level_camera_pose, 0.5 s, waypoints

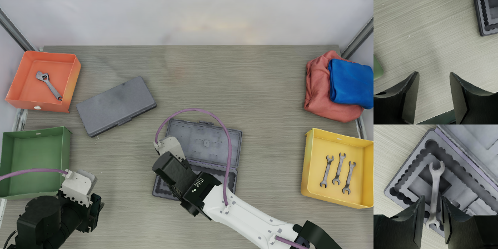R -32 816 147, -29 85 43, 87 5 50, 21. L -244 729 79, 28 68 68, 92 0 -38, 45. Camera 863, 0 93 37, 100 0 0
R492704287471585543587505550021 L439682270528568568592500462045

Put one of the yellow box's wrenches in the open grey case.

R491700289469583547587506549006 L439682270528568568592500462044
